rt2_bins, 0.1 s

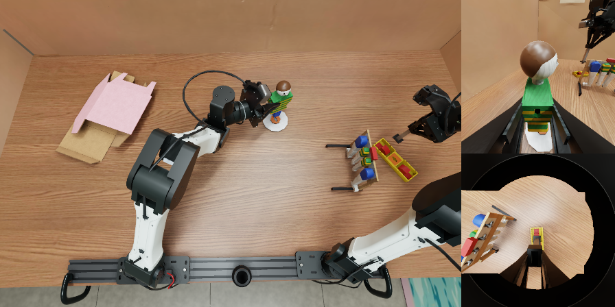R 340 -478 170, 26 12 -96, 48 -88 2, 20. L 464 -109 131, 37 -92 -11, -93 -37 -1, 34. Camera 55 32 784, 35 -1 -94, -3 -100 0

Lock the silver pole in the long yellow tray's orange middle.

0 124 126 124 128 128 129 222 128 128 128 128 128 128 190
